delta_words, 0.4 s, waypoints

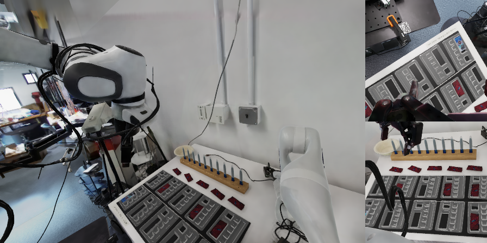R -239 260 444, -35 92 15, -22 -24 94, 87. Camera 644, -5 34 94, 99 16 0

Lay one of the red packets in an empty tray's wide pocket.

R right 34 down 26 away 8 tipnear 1 cw 5 tipright 1 close 11
